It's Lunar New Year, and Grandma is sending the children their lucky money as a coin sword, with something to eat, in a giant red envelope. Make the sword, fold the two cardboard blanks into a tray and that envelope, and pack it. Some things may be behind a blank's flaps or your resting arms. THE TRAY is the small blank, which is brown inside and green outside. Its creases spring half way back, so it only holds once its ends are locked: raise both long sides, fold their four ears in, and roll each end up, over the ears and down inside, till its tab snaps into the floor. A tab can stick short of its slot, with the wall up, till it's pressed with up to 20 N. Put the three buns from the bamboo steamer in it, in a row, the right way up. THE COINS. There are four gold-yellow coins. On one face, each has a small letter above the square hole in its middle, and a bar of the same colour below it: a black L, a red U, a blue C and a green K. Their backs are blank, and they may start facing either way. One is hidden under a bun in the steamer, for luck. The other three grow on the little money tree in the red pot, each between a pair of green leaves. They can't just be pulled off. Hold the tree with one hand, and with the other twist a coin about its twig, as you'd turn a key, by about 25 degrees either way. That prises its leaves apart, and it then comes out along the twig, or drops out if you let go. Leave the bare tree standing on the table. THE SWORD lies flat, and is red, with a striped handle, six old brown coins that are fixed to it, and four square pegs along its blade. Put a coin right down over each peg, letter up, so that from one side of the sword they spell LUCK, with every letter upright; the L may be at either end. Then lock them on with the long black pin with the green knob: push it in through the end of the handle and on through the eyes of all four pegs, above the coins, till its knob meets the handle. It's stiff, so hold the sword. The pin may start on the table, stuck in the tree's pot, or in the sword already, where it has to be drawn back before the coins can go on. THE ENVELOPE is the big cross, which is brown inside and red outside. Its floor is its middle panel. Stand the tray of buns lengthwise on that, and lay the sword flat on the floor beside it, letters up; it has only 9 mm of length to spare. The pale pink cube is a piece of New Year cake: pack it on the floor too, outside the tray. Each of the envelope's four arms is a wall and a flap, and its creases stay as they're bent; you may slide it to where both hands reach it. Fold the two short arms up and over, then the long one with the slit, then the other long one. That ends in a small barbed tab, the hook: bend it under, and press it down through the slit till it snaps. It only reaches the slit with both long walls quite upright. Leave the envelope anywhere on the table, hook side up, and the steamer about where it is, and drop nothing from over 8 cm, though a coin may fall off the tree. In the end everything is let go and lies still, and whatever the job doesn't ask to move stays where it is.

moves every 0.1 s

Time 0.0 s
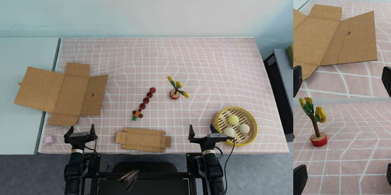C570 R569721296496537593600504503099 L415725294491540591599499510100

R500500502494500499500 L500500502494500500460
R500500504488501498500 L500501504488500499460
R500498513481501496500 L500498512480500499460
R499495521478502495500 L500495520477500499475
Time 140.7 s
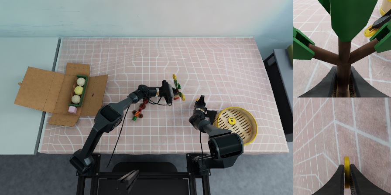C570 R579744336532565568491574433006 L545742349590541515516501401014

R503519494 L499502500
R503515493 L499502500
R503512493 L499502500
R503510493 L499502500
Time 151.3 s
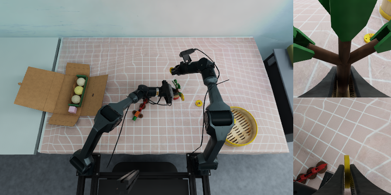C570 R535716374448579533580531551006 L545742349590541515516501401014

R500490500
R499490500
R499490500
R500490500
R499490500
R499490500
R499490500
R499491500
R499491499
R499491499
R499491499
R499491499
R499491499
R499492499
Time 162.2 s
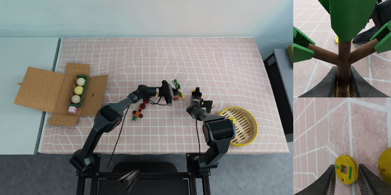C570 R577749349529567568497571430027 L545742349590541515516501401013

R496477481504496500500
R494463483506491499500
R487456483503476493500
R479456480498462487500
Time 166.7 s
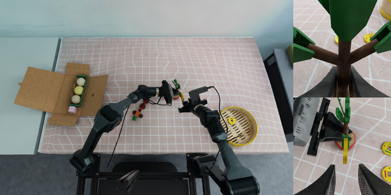C570 R550715327479579557594501533027 L545742349590541515516501401013

R491506514502504502500
R493508515502502501500
R495509515
R495511514
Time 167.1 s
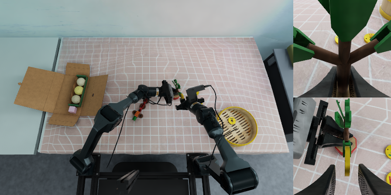C570 R548718332480579558595501531027 L545742349590541515516501401013

R496507509
R497503505
R498500502
R498500501
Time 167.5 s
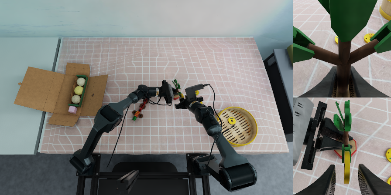C570 R548720334481579559595500531027 L545742349590541515516501401013

R498500500500501501472
R498500500500501501472
R498500500500501501487
R499500501501500501495
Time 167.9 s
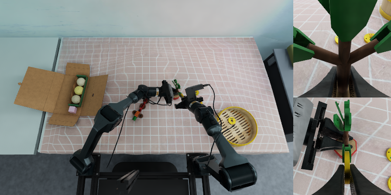C570 R547720334481579559595501530005 L545742349590541515516501401013

R498500501501500501495
R499500500501500501495
hold
hold
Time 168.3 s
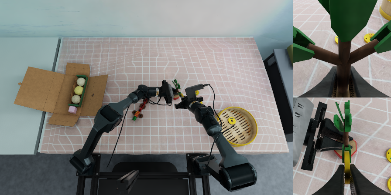C570 R547720334480578559595501531005 L545742349590541515516501401013

R498500500503494492495
R498500500505488484495
R499500500508483478495
R499500500508481475495
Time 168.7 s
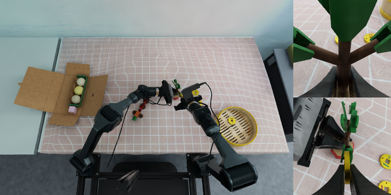C570 R547720334486578561590484542005 L544742349590541515516500401013

R500500500509481475495
R501500500509481474495
R502500500506487482495
R502500500504493490495
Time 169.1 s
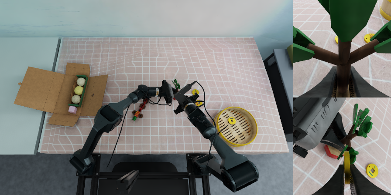C570 R546719334492576565574461555005 L544742349590541515516500401013

R503500500502497496495
R503500500
R504497496
R506494492
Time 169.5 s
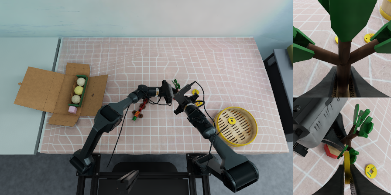C570 R546719333492576565572459556006 L544742349590541515516500401013

R507491488
R507489486
R507488485498504504495
R507489484497507508495
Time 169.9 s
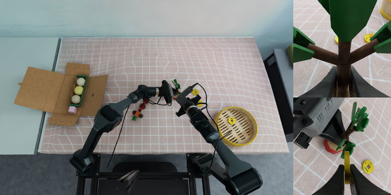C570 R548717330492575565572459556006 L544742349590541515516501401013

R506489483496508510495
R507488484496509511495
R505491489497506507495
R503493494499504504495
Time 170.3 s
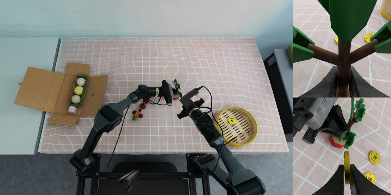C570 R549714325490578562580470551006 L544742349590541515516501401013

R502494498
R502494500
R501494500
R501494500
R502494500
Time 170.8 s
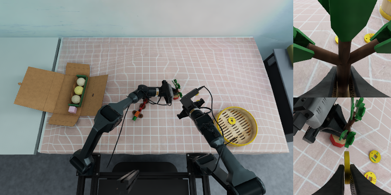C570 R549714325490578562581470551006 L544742349590541515516501401013

R502494500
R501494500
R501495500
R502495500
R501494500
R501495500
R502495500
R501494500
R501494500
R501495500
R501495500
R501495500
R501494500
R501494500
R501495501
R501496501
R501496501
R501496501
R509496500497505506495 L500500500500500500528
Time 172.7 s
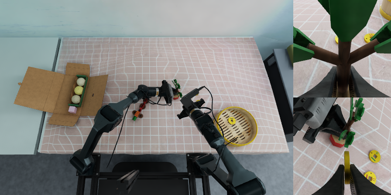C570 R550714325490578562582471550006 L544742349590541515516501401017

R517496499493510511495 L501500500500500500528
R505504494486509519495 L501498500500500499520
R489511489480506526495 L503486502501499497500
R477516488479504533495 L494482501501499497500
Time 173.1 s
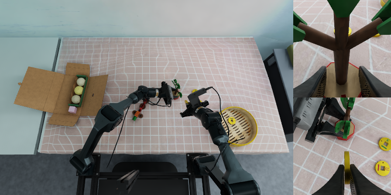C570 R551717322478584550590497543006 L543746348589544514515501401040

R472518489480503538495 L484479499
R471516490484505542495 L474473497499498498500
R470518489486506543495 L467467497498496498500
R464523485485504538495 L454464495497484502500
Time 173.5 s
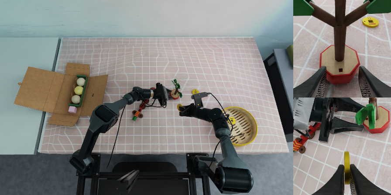C570 R543724319446575538584544532006 L533745346586548516519498402040

R458527483484500533495 L444462491498473506500
R452535478480491521495 L440463492500464511500
R448540476479483512495 L442466492502461515500
R459541479480484506495 L446470485497462518500
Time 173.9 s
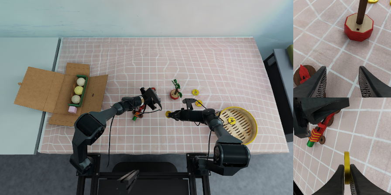C570 R528737313428568516569567525006 L511741341563565543554504416040

R473538487482489504495 L449474481493464519500
R486522495489494503495 L467477486493474511500
R492512499495497502495 L469481475485478510500
R494506500499498503495 L466485464477476511500
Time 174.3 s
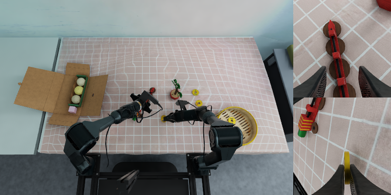C570 R525746310427568503568571521006 L497740336534579551573511433040

R495506500 L462486453469478510500
R496507500 L463487447465479508500
R497505500 L474490452473487504500
R497502499 L483495460483494502500
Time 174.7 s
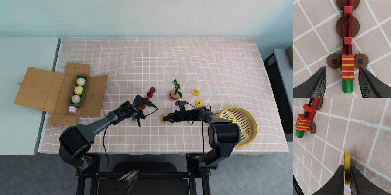C570 R524748311426567503566572522006 L481742316507598520586504449040

R498500498 L495492479494498498500
R498500498 L502489493499499496500
R498500498 L508485501502498494500
R498500498 L510483504503498493500
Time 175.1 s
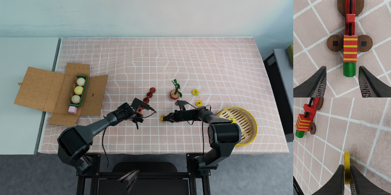C570 R524748311426567503566572522006 L478743312504599515586504449040

R498500498 L510483504503498493500
R498500498 L509484504503498494500
R498500498 L509484504503498494500
R498500498 L509484504503498494500
R499500498 L509484505503499494500
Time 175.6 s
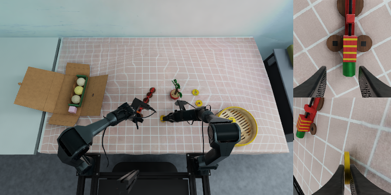C570 R524748311426567503566572522006 L478743312504599515586504449040

R499500498 L509484505503499493500
R499500498 L510484505503499493500
R499500498 L510484504503498494500
R499500498 L509484504503498494500
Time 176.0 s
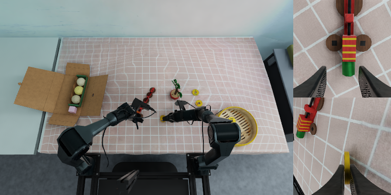C570 R523748311426567503566572522006 L478743312505599514586504448040

R499500498 L509484504503498494500
R499500498 L510484505503498494500
L509484505503498494500
L510484505504498493500
L510484505504498493500
L510484505503498494500
L509484505503498494500
L509484506503498494500
L510484506504498493500
L511484506504498493500
L510484505503498494500
L510484505503498494500
R501500500500500500517 L510484506503498494500
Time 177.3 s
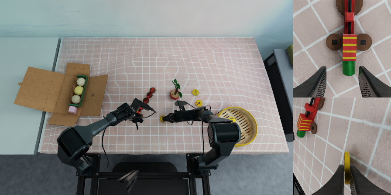C570 R523748311425566502565573522008 L478743311504599514586504448040

R500500500500500500517 L510484506504498493500
R500500500500500500511 L511484506504498493500
L510484506504498494500
L510484505503498494500
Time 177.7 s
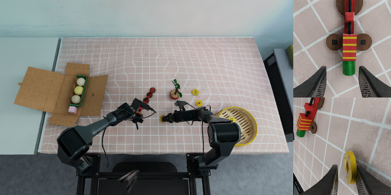C570 R523748310425567502565573522021 L478743311504599514586504448040

L510484506503498494500
R506499503500500499506 L510484506503498494500
R512499505500500499506 L510484506504498493500
R518497507 L511484506504498493500
R522494510 L510484506504498494500
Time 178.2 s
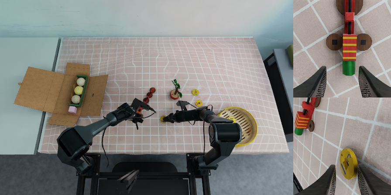C570 R527748310426567501566572521026 L478743311504599514586504448040

R520480511 L510484506503498494500
R517468510 L510484506503498494500
R513448508507502493500 L510484506503498494500
R510434508513503488500 L510484506504498493500
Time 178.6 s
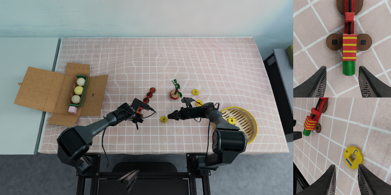C570 R532737313428569504568570523026 L478743311504599514586504449040

R507427507518505482523 L511484506504498493500
R505425505521505478523 L511484506504499494500
R507426511523507475511 L510484506503498494500
R510427521525509474500 L510484506503498494500
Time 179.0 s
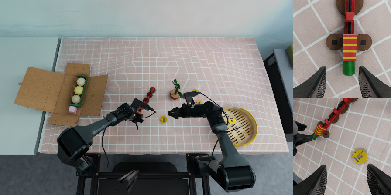C570 R532714313447582520582545535049 L478743311504599514586504449040

R516445543526509475500 L510484506504498494500
R521463562527509476500 L510484506504498493500
R526485572525508480500 L510484506504498493500
R527501575522507482500 L510484506503498494500
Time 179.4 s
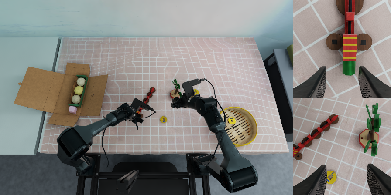C570 R539706329472586543592512536049 L478743311504599514586504449040

R523511561515504490500 L510484506503498494500
R519514549511503496500 L510484506504498494500
R511505532508502499500 L510483506504499493500
R505497519506501500500 L510484506504498493500
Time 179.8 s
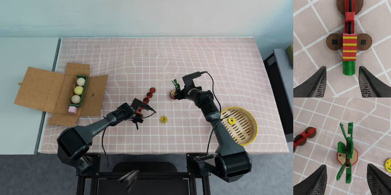C570 R544712342480585549594502535049 L478743311504599514586504449040

R502493511505501501500 L510484506503498494500
R502492509504501501500 L510484506503498494500
R502492509504502501500 L510484506504499494500
R501491508504502501500 L511484506504499494500
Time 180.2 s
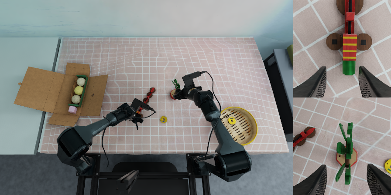C570 R544712342480585549593502536049 L478743311504599514586504449040

R501491508504502502500 L511484506504499494500
R501491508505502502500 L510484506503498494500
R502491508505502501500 L510484506503498494500
R502491508505502501500 L510484506503498494500
R502491508504502501500 L510484507504498493500
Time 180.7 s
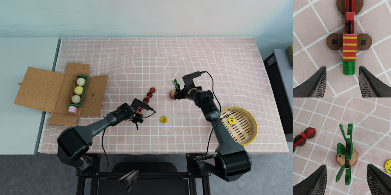C570 R544712342479584550593502536049 L478743311504599514586504449040

R502492508504502501500 L511484507504498493500
R502491508504502501500 L511484506504499493500
R502491508504502501500 L510484506503499494500
R502491508504502501500 L510484506503499494500
R502491508504502501500 L510484506504498494500
R502491508504502501500 L511484506504498493500
R501492507504502501500 L511484506504498493500
R501493506503501501500 L510484506503498494500
R501495504 L510484506503498494500
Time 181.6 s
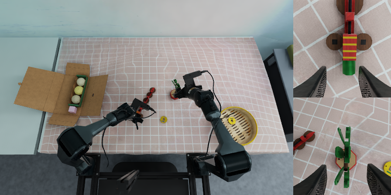C570 R545711344480583552594502534049 L478743311504599514586504448040

R500496503 L510484506503498494500
R500497502 L511484506504498493500
R500498502 L511484506504499493500
R500498502 L511484506504498494500
R500498502 L510484506503498494500
R498502505 L513484503503498494500
R496508508 L517485500503499494500
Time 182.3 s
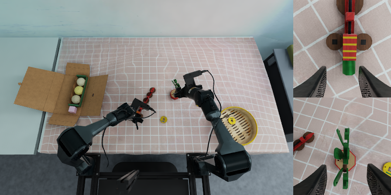C570 R545711344480583552594502534049 L478743311504599514586504449040

R494512510502500500500 L516485501504499493500
R493514511 L514486503504499493500
R493515510 L511487504504498494500
R494518508 L510488503503498494500
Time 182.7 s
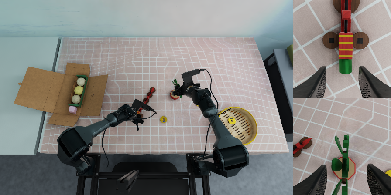C570 R544714348480582554594501534049 L479744310504599514586503449040

R494519507 L510488503503498494500
R494519507 L511488504504499494500
R496514504 L511488505504499493500
R497509501 L511488505504499493500
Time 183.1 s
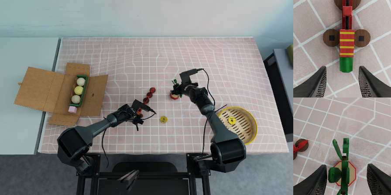C570 R543719352480582554594501533049 L478744309504599513586504449040

R497505498 L511487505504499493500
R498504497 L512487506505499493500
R498504497499499500460 L512487506505499493500
R498504497499499500460 L512486507505499493500
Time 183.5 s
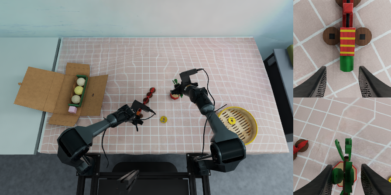C570 R543719352480582554594501533034 L478745309503599513586504449040

R498504497499499500466 L512486507505499493500
R498504497499499500484 L512486507505499493500
R497504496499499500489 L512486507505499493500
R497504496499499500488 L512486507505499493500
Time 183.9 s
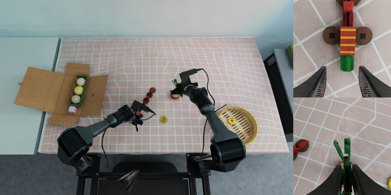C570 R542719352480582554594501534012 L477745309503599513586504449040

R499492496499500500488 L512486507505499493500
R501481496 L512486507505499493500
R515478498499502500490 L512485507505499493500
R528475501501504500490 L513485508505499493500
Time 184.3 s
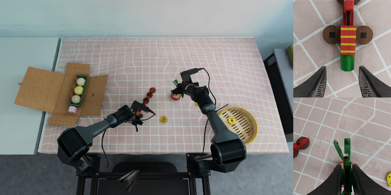C570 R545717351481584552595501532012 L477746309503599513586504449040

R533478503503504500490 L513485508505499493500
R535483504503506501490 L513485508505499493500
R537487504502508501490 L512485507505499493500
R536489504502508501490 L512485507505499493500
